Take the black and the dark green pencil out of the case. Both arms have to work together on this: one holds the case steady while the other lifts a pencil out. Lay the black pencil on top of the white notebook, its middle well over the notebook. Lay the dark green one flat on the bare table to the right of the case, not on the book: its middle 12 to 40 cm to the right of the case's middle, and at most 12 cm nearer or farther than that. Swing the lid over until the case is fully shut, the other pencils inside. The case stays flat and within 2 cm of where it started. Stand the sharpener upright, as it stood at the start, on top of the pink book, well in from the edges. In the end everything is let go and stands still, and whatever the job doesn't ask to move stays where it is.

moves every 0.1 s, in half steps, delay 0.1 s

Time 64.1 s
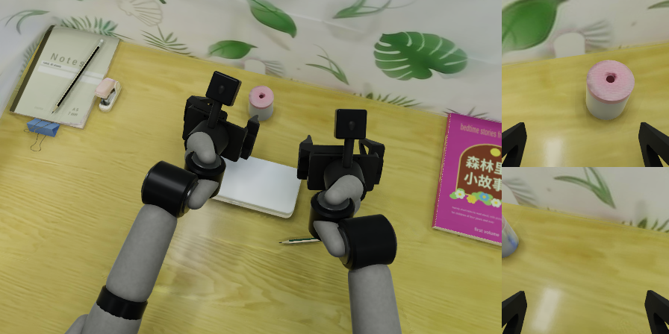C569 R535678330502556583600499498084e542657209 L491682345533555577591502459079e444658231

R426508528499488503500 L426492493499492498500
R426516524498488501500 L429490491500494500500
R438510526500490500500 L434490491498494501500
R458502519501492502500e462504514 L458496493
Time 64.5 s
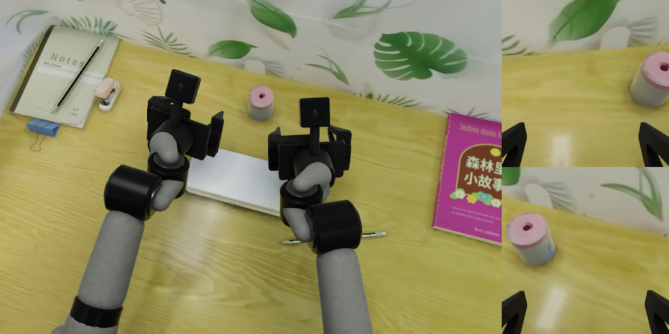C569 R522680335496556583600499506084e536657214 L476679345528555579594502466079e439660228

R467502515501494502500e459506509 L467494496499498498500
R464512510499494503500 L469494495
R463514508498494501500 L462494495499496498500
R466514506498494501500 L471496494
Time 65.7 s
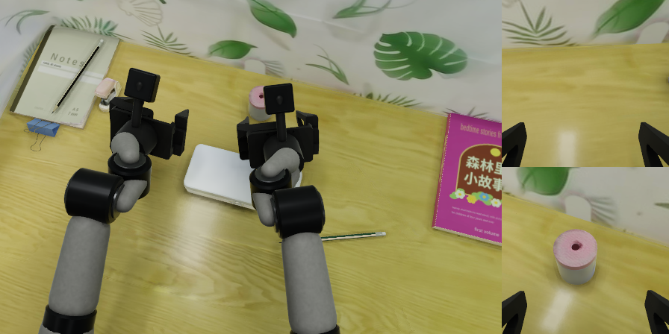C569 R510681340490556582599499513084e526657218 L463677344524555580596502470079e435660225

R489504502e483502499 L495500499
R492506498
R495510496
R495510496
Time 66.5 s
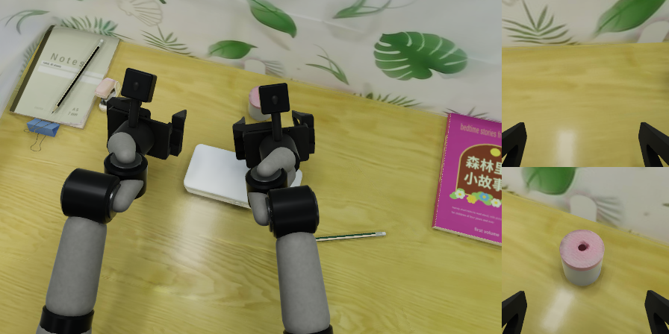C569 R508681341489556582599499514084e524657219 L462677344525555580595501470079e434660225

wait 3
R495520519
R492536540
R492542549498498501500
R497522549
R496508540
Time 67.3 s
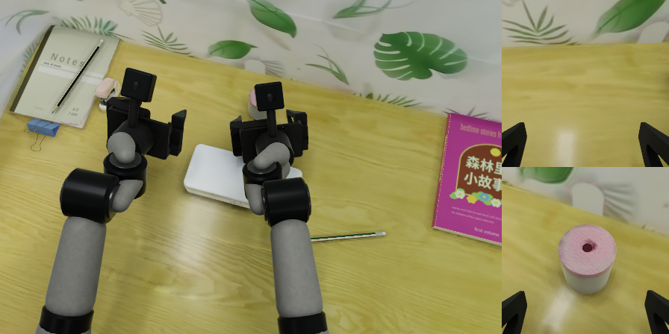C569 R506690346488557581599500515084e522655224 L462677344525555580595501470079e434660225

R496508533
R499508529
R501506525
R499498517
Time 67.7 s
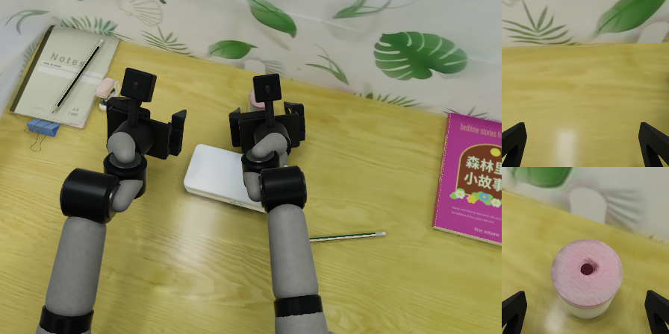C569 R506693352488557581599500515084e521651229 L462677344525555580595501470079e434660225

R499498514
R500500516
R502500515
R500498516
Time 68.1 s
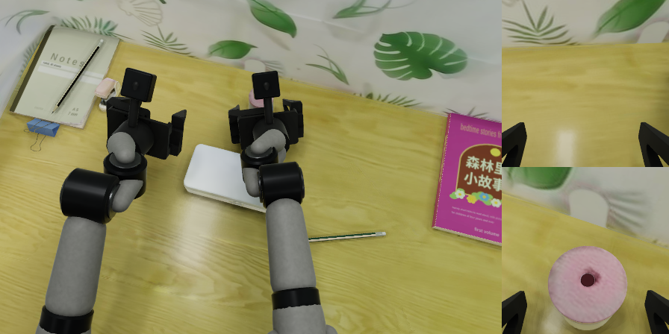C569 R505695354488557581599500515084e520650231 L462677344525555580595501470079e434660225

R502496515
R501498513
R501500513
R502498511
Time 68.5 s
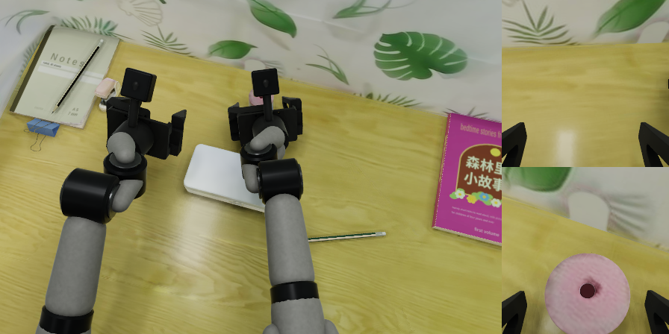C569 R505696356488557582599500515084e519648233 L462677344525555580595501470079e434660225

R502492508
R503492505
R503492505
R503492505
R503492505
R502494503
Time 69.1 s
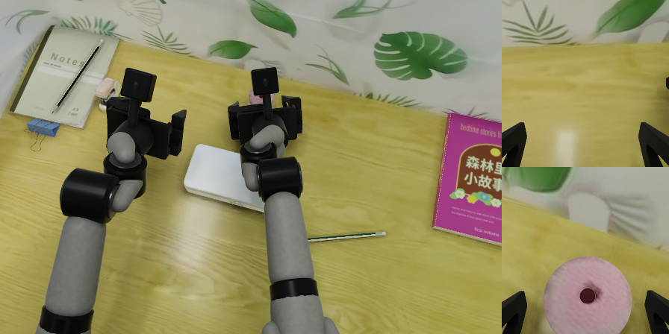C569 R505696356488556582599500515084e519647234 L462677344525555580595501470079e434660225

R501496502
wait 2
R500500500500500500495
R500500500500500500495
R500500500500500500490
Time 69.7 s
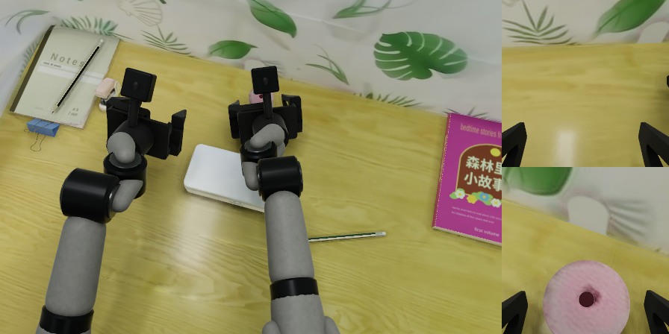C569 R505695357488556582599499515081e519647234 L462677344525555580595501470079e434660225

R501500502500500500490
R500500500500500500490
R501500502502500499490
R500502500500500500490
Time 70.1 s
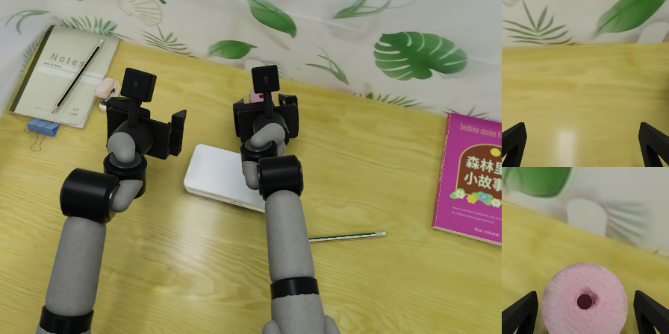C569 R505695357488556582599499515066e519647235 L462677344525555580595501470079e434660225

R499504498500500500490
R501504497500500500490
R501504497500500500490
R499502498500500500490
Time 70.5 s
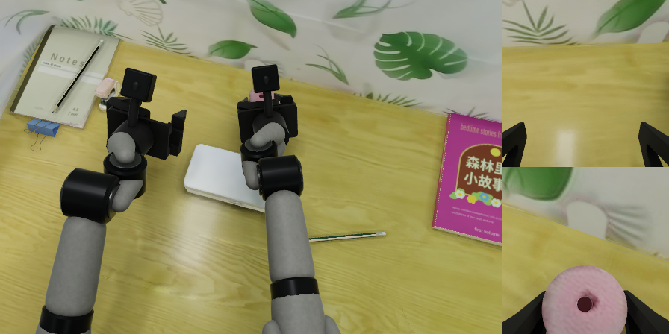C569 R505694357488555582599499515049e519647235 L462677344525555580595501470079e434660225

R499500498500500500490
R499502498500500500490
R500502500500500500495
R500502500500500500495
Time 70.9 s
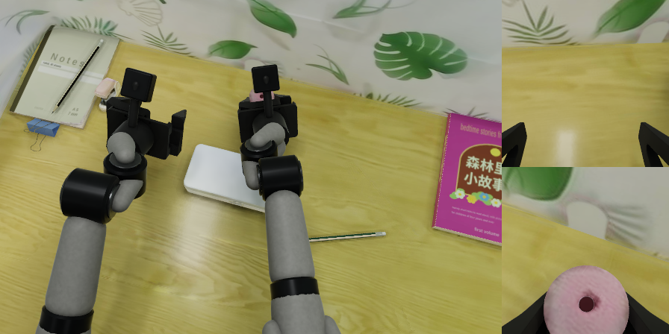C569 R505694357488555582599499515046e520648234 L462677344525555580595501470079e434660225

R522474482500500500495
R547450465500500500505
R566452462
R565476465499502498500
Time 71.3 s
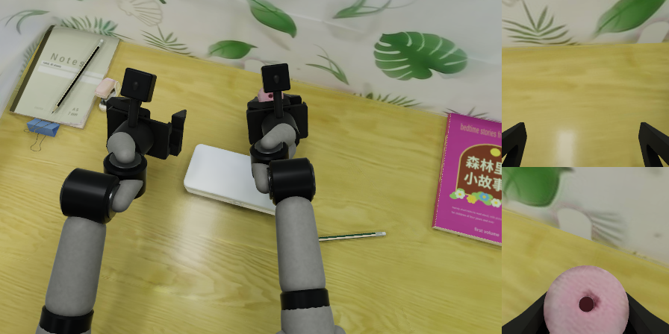C569 R511687354488555583599499514046e523651230 L462677344525555580595501470079e434660225

R550492470
R556498473498510501500
R564494475499518503500
R555498479498518501500
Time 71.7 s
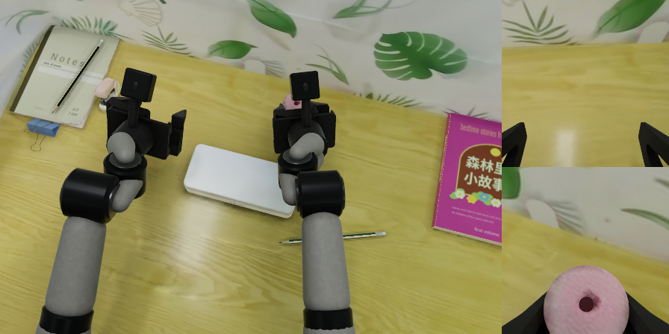C569 R522685348492555583599499511046e527654224 L462677344525555580595501470079e434660225

R558502476499516498500
R564498475500516500500
R579498473499518498500
R577500472499516498500
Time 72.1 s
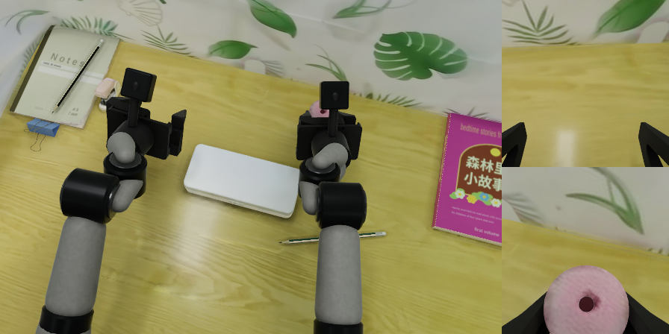C569 R534685344500556583600500500046e528656220 L462677344525555580595501470079e434660225

R572498473500516500500
R574498472500516500500
R571498471500516500500
R574498472500516500500
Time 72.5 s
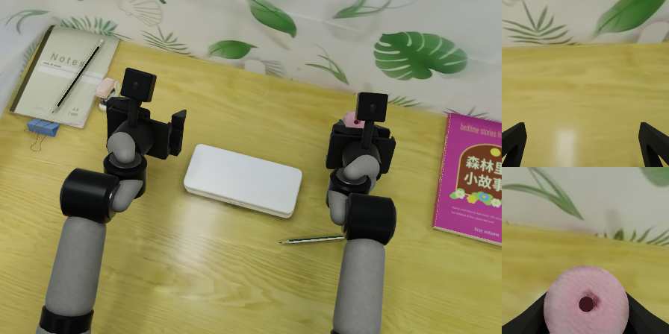C569 R548685339509556583599500490046e530658216 L462677344525555580595501470079e434660225

R574496472499516498500
R572496473499516498500
R571496474502516499500
R572496473500516500500
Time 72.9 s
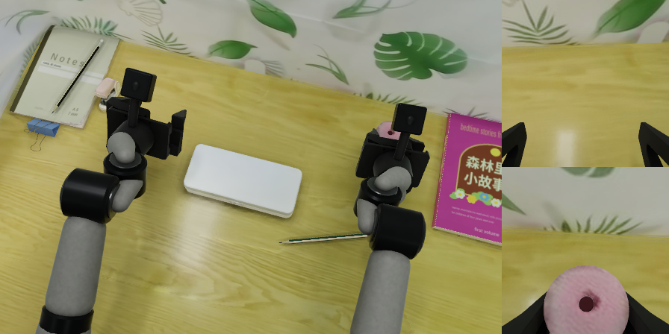C569 R562685333517556581598500479046e531659214 L462677344525555580595501470079e434660225

R571498471500516500500
R571492474502514499500
R569494475500514500500
R571496474500514500500
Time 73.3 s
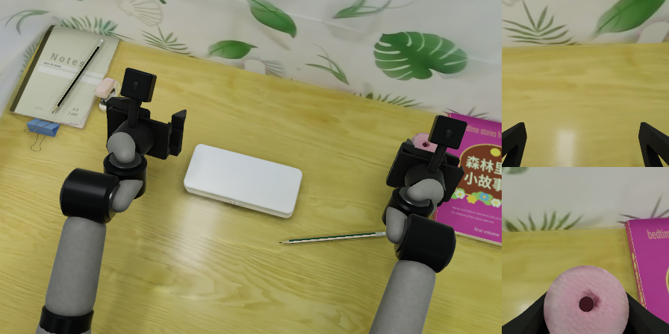C569 R577685328526556579595499469046e533659212 L462677344525555580595501470079e434660225

R567494476500514500500
R562494479500512500500
R540492490503508501500
R532492495503506501500
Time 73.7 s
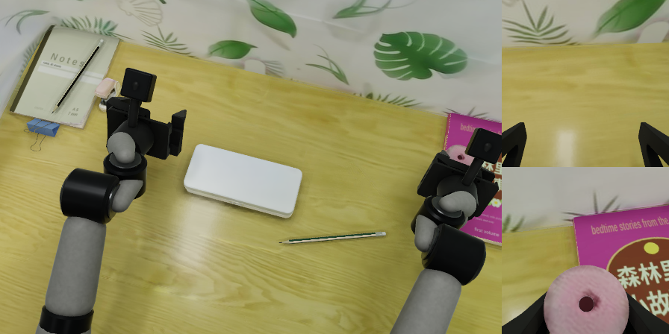C569 R590684322534556576591499460046e534659212 L462677344525555580595501470079e434660225

R531494493501506502500
R535492493503506501500
R527490498503504501500
R521492499
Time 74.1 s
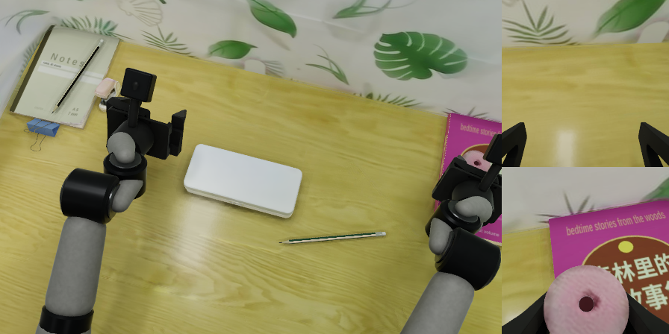C569 R596685319537556574590499456046e535659212 L462677344525555580595501470079e434660225

R516492500500502500500
R516492500
R513492502502504499500
R515494498
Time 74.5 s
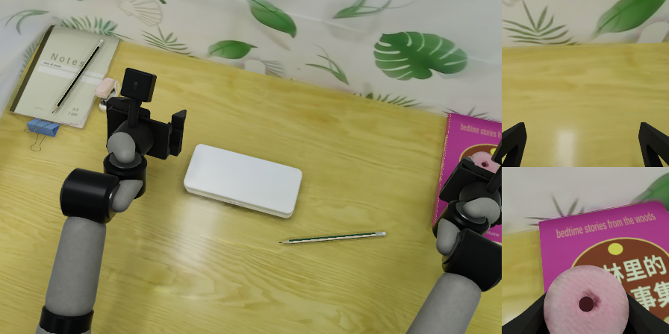C569 R599684319538556574589499454046e536658212 L462677344525555580595501470079e434660225

R513494499
R515494498
R510494501501502502500
R507492503
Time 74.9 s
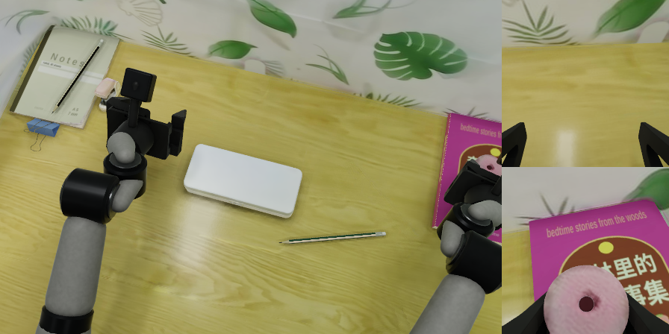C569 R601685318540556573588499453046e536658212 L462677344525555580595501470079e434660225

R501492506
R501494506
R500494504
R502494503
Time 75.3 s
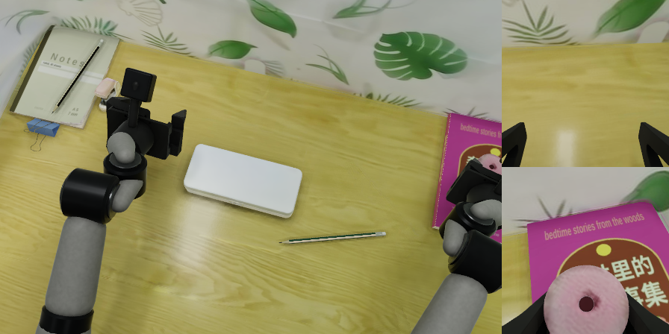C569 R602684318540556573588499453046e537658213 L462677344525555580595501470079e434660225

hold
hold
hold
hold
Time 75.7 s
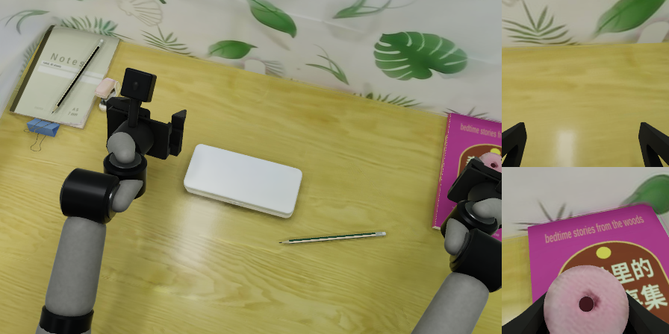C569 R602683318540556573588499453046e537658213 L462677344525555580595501470079e434660225

hold
R509510492500502500500
R515516486500504500500
R517520482500506500500
R507514489
R507518489
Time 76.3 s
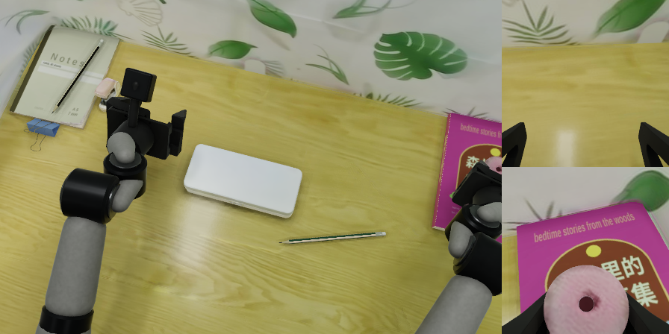C569 R605685317541555572587499451046e537658213 L462677344525555580595501470079e434660225

R507520489499502498500
R507520489
R504518491500502500500
R504516491
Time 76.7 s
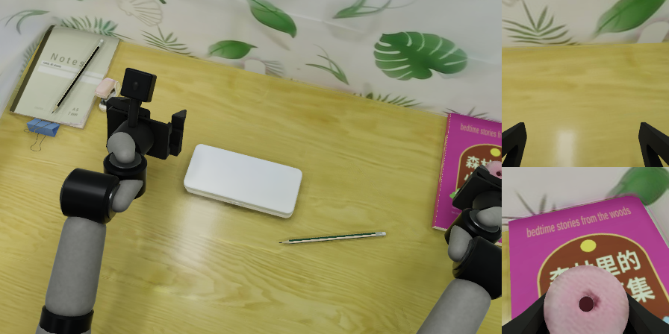C569 R606687316542555572587499450046e537658212 L462677344525555580595501470079e434660225

R502516492
R500518493
R501518495
R500514496
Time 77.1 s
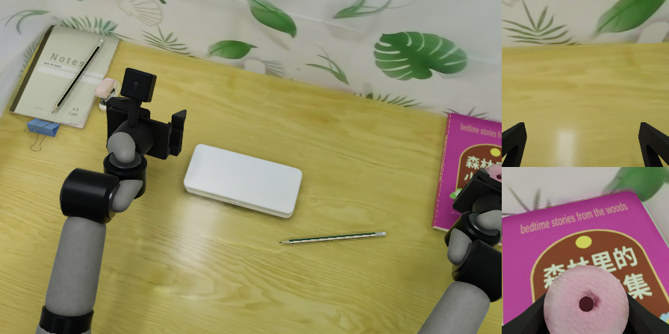C569 R606689315542555572586499450046e537658212 L462677344525555580595501470079e434660225

R500508496
R501504497
R498506497
R498506497
R499504498
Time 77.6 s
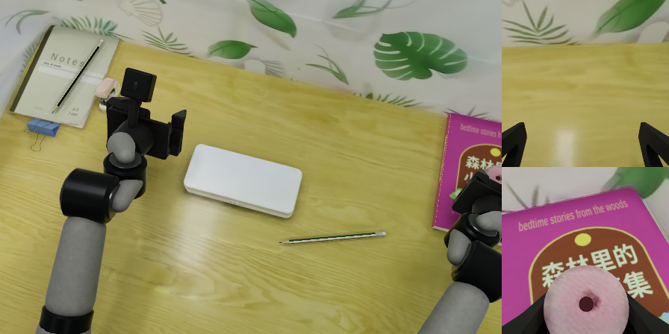C569 R607689315542555572586499449046e537658212 L462677344525555580595501470079e434660225

R499504498
hold
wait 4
R502500499499502498532
R502500499500502500532
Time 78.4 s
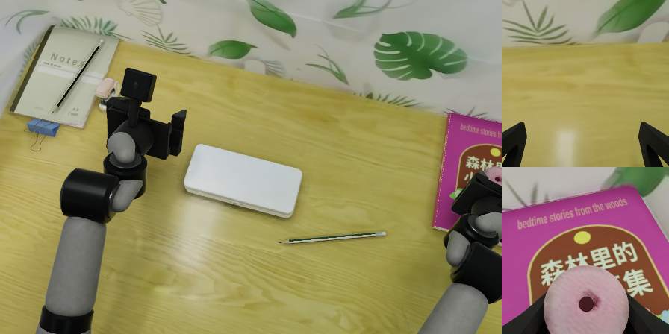C569 R606690314542555572586499449051e536659211 L462677344525555580595501470079e434660225

R500500500500500500522
R500500500500500500505
hold
hold
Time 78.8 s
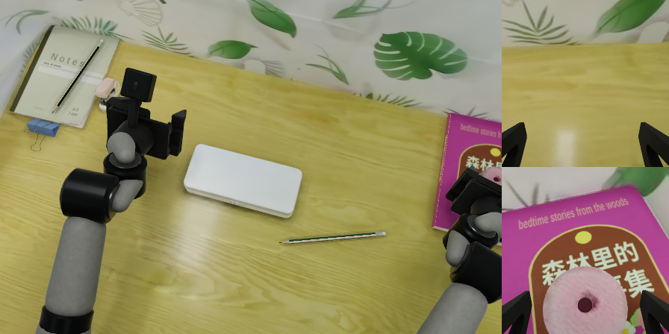C569 R606690315542555572586500449077e536659211 L462677344525555580595501470079e434660225

hold
R488480479
R475460459
R471444448
R469446449
R470444446
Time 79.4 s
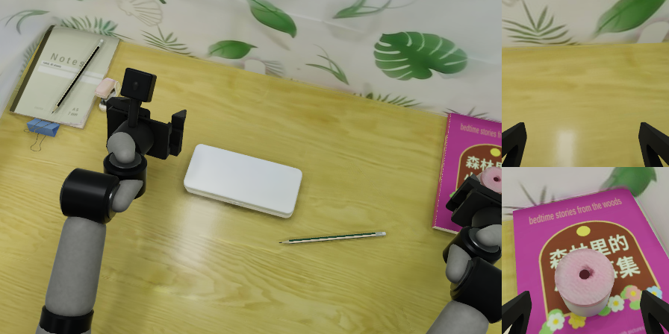C569 R602682307542555572586500450077e533661205 L462677344525555580595501470079e434660225

R470438446
R483460468
R499486487
R502504496
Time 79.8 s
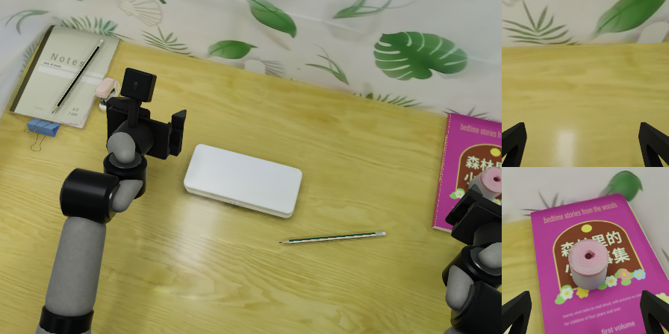C569 R597672300542555573587500450077e531663200 L462677344525555580595501470079e434660225

R502504496
R502502496
R502502496
hold
hold
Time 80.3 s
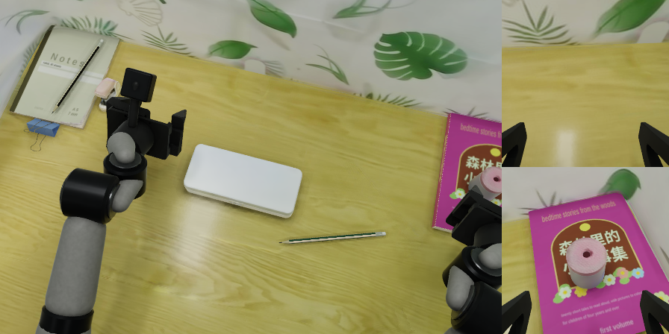C569 R597672300542555572586500449077e531663199 L462677344525555580595501470079e434660225

hold
hold
hold
hold
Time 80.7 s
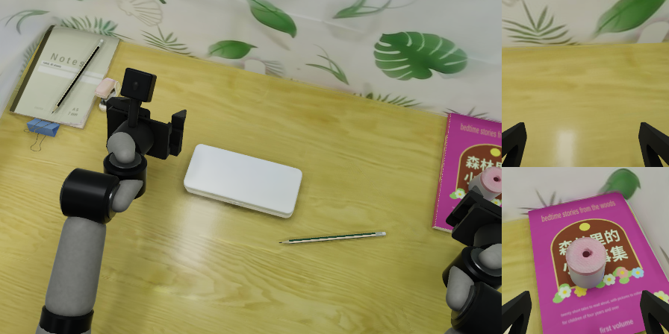C569 R597672300542555572586500449077e531663199 L462677344525555580595501470079e434660225

hold
hold
hold
hold
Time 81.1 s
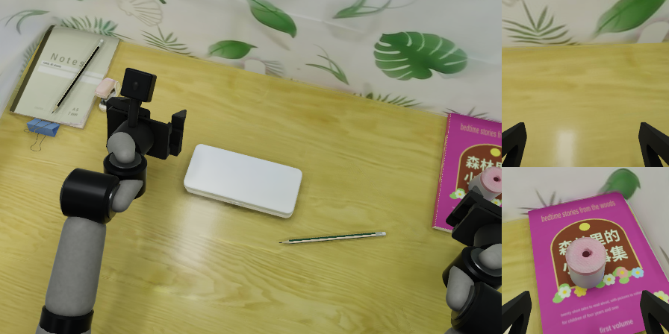C569 R597672300542555572586500449077e531663199 L462677344525555580595501470079e434660225

hold
hold
hold
hold
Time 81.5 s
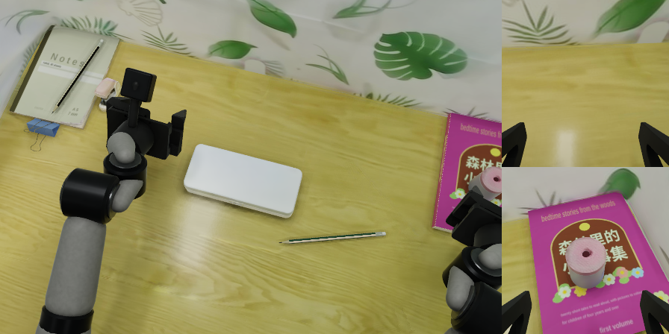C569 R597672300542555572586500449077e531663199 L462677344525555580595501470079e434660225

done
